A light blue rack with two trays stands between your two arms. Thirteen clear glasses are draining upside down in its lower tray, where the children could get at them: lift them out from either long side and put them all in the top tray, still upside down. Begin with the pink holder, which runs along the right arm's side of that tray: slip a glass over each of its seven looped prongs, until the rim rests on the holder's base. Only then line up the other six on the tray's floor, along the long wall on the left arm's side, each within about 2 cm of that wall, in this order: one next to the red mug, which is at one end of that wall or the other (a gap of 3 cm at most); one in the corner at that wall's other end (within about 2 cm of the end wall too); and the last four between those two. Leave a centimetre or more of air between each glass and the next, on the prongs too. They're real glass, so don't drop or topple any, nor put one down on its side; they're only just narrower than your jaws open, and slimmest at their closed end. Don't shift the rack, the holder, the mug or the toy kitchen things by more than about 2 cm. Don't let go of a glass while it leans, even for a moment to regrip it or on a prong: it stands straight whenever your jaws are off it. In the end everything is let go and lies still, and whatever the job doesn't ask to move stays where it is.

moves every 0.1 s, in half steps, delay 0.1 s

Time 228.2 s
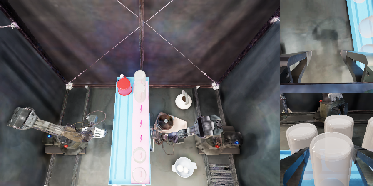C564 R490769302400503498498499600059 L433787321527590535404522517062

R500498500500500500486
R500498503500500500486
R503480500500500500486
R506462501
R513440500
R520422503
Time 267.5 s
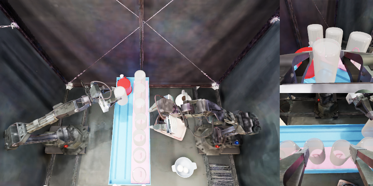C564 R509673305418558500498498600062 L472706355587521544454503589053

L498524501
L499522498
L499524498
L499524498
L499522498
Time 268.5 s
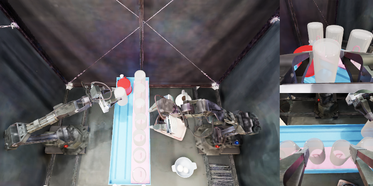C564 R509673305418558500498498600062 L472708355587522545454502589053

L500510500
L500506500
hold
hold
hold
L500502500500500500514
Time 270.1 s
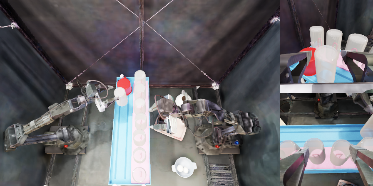C564 R509673305418558500498498600062 L465700352587521545454502589062

L408534427503508498500
L434560407502520499500
L461582394502532499500
L486602380500542500500
L498608373500548500500
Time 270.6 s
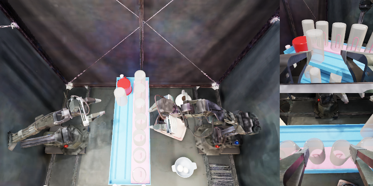C564 R509673305418558500498498600062 L451712331594516530469502595062

L505610368500552500500
L505612368499554498500
L502610368500554497500
L502608368499554496500
L506606367500554497500
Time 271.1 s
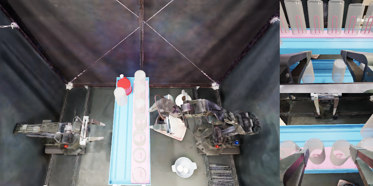C564 R509673305418558500498498600062 L451734301599513490510502599062

L513608366500552497500
L524602373501544502500
L530598384502538503500
L533586399501530504500
L535578408500524503500
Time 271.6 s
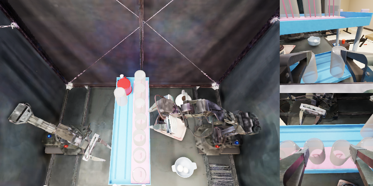C564 R509673305418558500498498600062 L457754275591512459541501591062

L529554430500516500500
L523532447499510498500
L514514472
L506504485
L502500493
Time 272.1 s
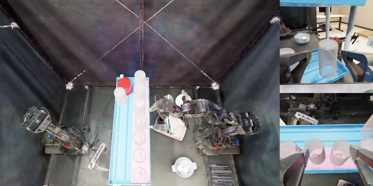C564 R509673305418558500498498600062 L461762265587513453547502588062

L501496494
L502496496
L502498496
L499498496
hold
hold
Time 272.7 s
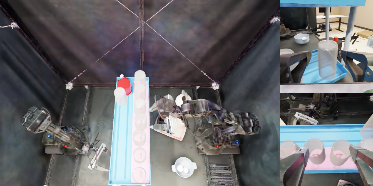C564 R509673305418558500498498600062 L461762265587512453548502588062

hold
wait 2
L518506491
L535510480
L553510470
L562508463
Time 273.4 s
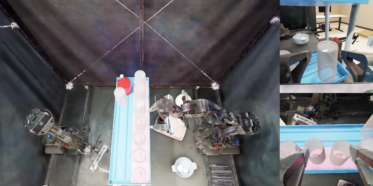C564 R509673305418558500498498600062 L467763262587513453548502588062

L557506466
L548508471
L528518481
L514526489
L505518496
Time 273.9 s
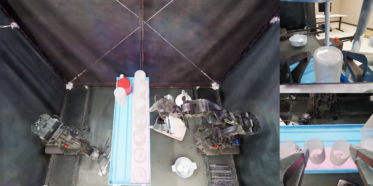C564 R509673305418558500498498600062 L476766257587513453548501588062

L500508497
L499500498499502498479
L499498498499502498479
L500498500499500498488
L500498500497500500488
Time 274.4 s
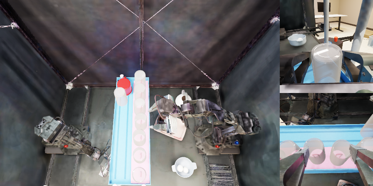C564 R509673305418558500498498600062 L476768256587512452548501587054

L498482504498500501488
L492466506
L486442508
L480428507
L447442510500506500490
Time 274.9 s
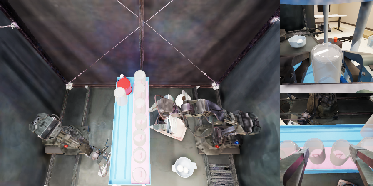C564 R509673305418558500498498600062 L475760257587513452548502588054

L419462512501510502490
L385472515501516502490
L367472517500518500490
L382456520500518500490
L405442517501514502490
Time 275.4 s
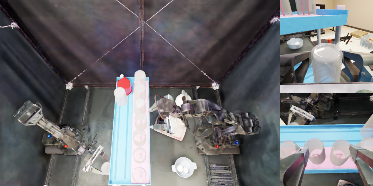C564 R509673305418558500498498600062 L455751259582512444556502583054

L447408520503506500490
L470382513
L490350513
L497336515500498500490
L504336512
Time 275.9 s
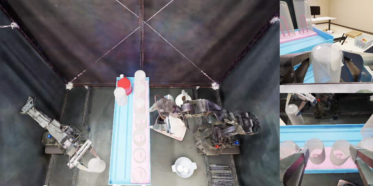C564 R509673305418558500498498600062 L445728263580513441559502581054

L509340511500496500490
L533370500500494500490
L553398490500492500490
L588438473500492500490
L612464462502490499490
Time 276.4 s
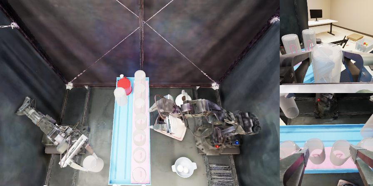C564 R509673305418558500498498600062 L450700263581513443557502582054

L623484456500490500490
L619490454499492498490
L593492467498494497490
L570494477498494497490
L539506488
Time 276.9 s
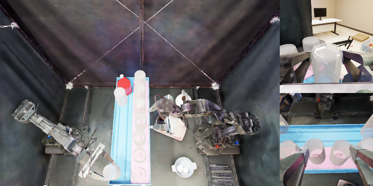C564 R509673305418558500498498600062 L474700253584515448552502585054

L518520497
L507530500
L506540501
L504526502
L504512502
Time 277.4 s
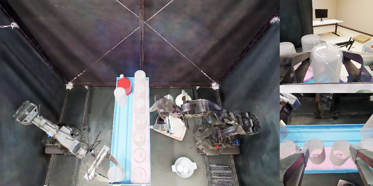C564 R509673305418558500498498600062 L476705253585513449552503586054

L504504502
L504504502
L504504502
L502502503
L502502503
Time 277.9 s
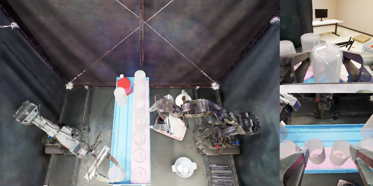C564 R509673305418558500498498600062 L476705253585513449552503586054

hold
hold
hold
hold
L504506492500502500490
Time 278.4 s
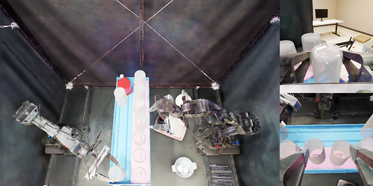C564 R509673305418558500498498600062 L476705253585513449551502586054

L507510482
L505512484
L502514486500504500490
L497510490
L496506491
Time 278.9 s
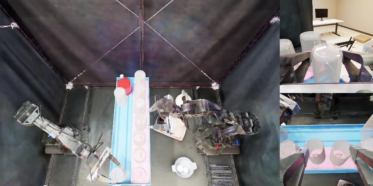C564 R509673305418558500498498600062 L478708252585513449551502586054

L495504494
L497502492
L496504491
L496504491
L494506492
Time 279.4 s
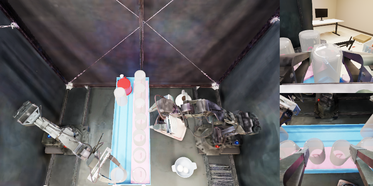C564 R509673305418558500498498600062 L478709251585513449551502586054

L495504494
L495504494
L495504494
L495504494
L495504494
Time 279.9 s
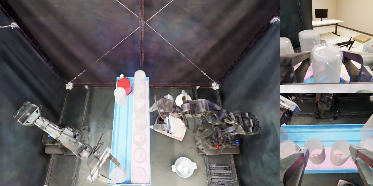C564 R509673305418558500498498600062 L478709251585512449552502586054

L495506494
L496504495
L496504495
L496504495
L498504497
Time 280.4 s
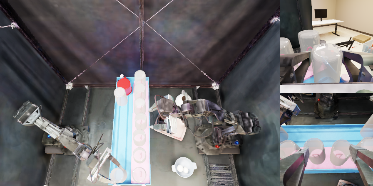C564 R509673305418558500498498600062 L478709251585512448552501585054

L499504498
hold
hold
hold
hold
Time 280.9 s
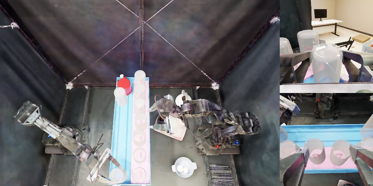C564 R509673305418558500498498600062 L477709251584512448552502585054

L500502500501500502514
L500502500501500502510
L501498502502500499508
L505494504
L502476503
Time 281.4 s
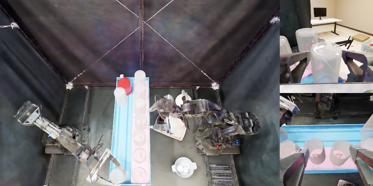C564 R509673305418558500498498600062 L477710250584514447553502585062

L504460505
L498442507
L492434509
L468448524
L450464536
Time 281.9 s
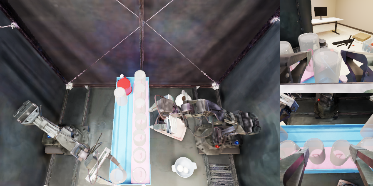C564 R509673305418558500498498600062 L476704251584515448552501585062

L420478556
L401498571
L404516579499494498500
L415534580500492500500
L445566580503486500500
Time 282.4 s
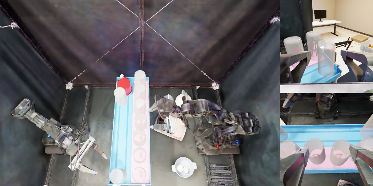C564 R509673305418558500498498600062 L457702264584512448552502585062

L468588580503480500500
L489610581501474502500
L499620584501470502500
L509632584501468502500
L516642581502466503500
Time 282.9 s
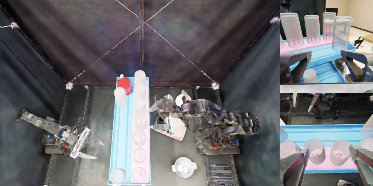C564 R509673305418558500498498600062 L451723281592512463538502593062

L524632565501472502500
L529620551500476497500
L539606531502484499500
L545602519501490502500
L546594508501494502500
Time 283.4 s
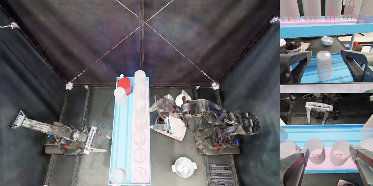C564 R509673305418558500498498600062 L458752293597512480520502598062

L543588500
L530566497
L523546497
L512526499
L504510499
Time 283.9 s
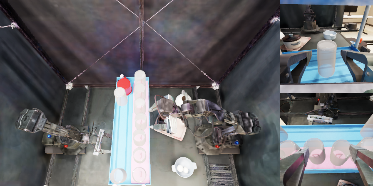C564 R509673305418558500498498600062 L464765293597513482518503598062

hold
hold
hold
L522504496
L541508491
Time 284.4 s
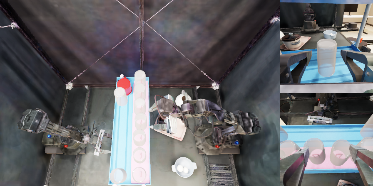C564 R509673305418558500498498600062 L465766292597513482518502598062

L563506487
L575502483500502497500
L572500485
L561500488
L538510494
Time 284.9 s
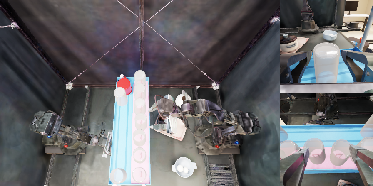C564 R509673305418558500498498600062 L478768289597514481519501598062

L520520497
L510512500
L506500501
L504494502499498496479
L506492501499498496479
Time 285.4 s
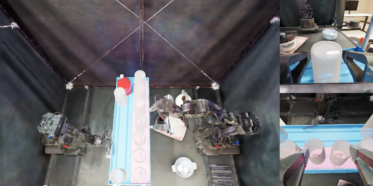C564 R509673305418558500498498600062 L481771289597514481519501598059

L504494499500500497487
L503492500499500498487
L498476501500500500487
L494460502
L494432502
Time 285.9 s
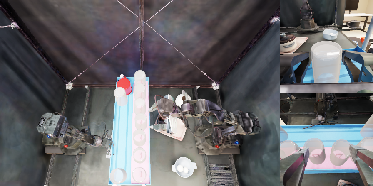C564 R509673305418558500498498600062 L480769289597514481519501598055

L496412501
L478426497499502498490
L461444492499504498490
L421472482499512498490
L386492476500516500490
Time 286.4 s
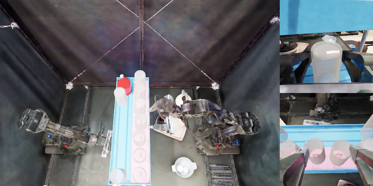C564 R509673305418558500498498600062 L476756288597513480520502598055

L374498473500520500490
L375498472501522502490
L404480480501520502490
L431462482502516503490
L463424488502510503490
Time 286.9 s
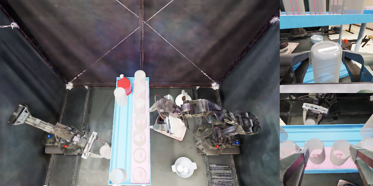C564 R509673305418558500498498600062 L452752283593512466535502594055

L481386482501510502490
L495350481500510500490
L499336483500508500490
L499334483500508500490
L501336482500508500490
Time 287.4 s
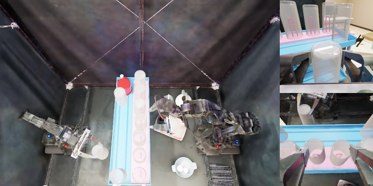C564 R509673305418558500498498600062 L448725280590513460541501591055

L518364481
L534388482
L568428481500496500490
L595454480500492500490
L611478480499490498490
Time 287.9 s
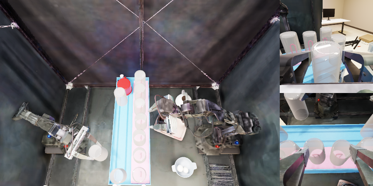C564 R509673305418558500498498600062 L455702275589514457543501590055

L618490483499490498490
L594496488499492498490
L572494492498492497490
L540506497499496496490
L520520500
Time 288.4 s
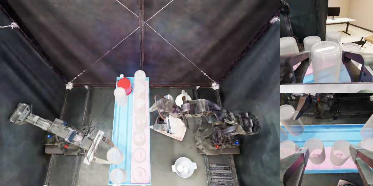C564 R509673305418558500498498600062 L474703272591515462538502593055

L510530503
L507540502
L505528504
L505512504
L505504504
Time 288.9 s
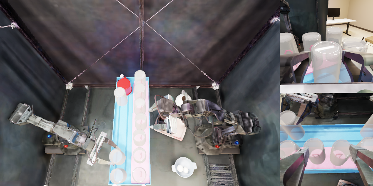C564 R509673305418558500498498600062 L475708272592514462538501593055

L505504504
L505504504
L505502504
L504502502
hold
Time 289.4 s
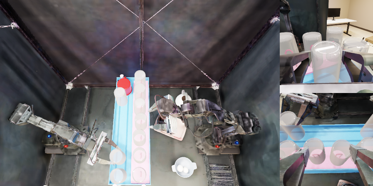C564 R509673305418558500498498600062 L475708272592514463537501593055

hold
hold
hold
L494510499
L489518496
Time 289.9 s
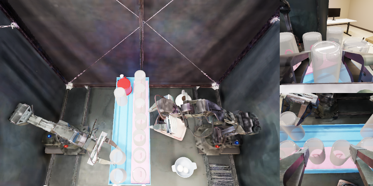C564 R509673305418558500498498600062 L475708272592514463537501593055

L490518497
L492510496
L494506495
L494502495
L494502495
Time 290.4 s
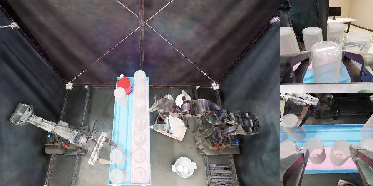C564 R509673305418558500498498600062 L475712273592514464537501593055

L495500494
L496502495
L496504495
L495504494
L495504494
